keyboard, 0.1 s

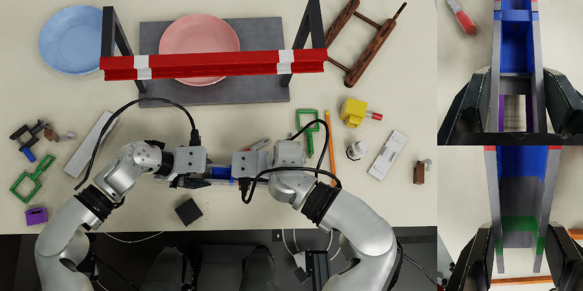R 116 786 160, -2 100 -1, 7 1 100, 38. L -24 786 169, 77 64 -5, -6 -1 -100, 40. Camera 830, 0 96 28, 100 0 0

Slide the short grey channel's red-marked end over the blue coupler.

R> x38 L> z23
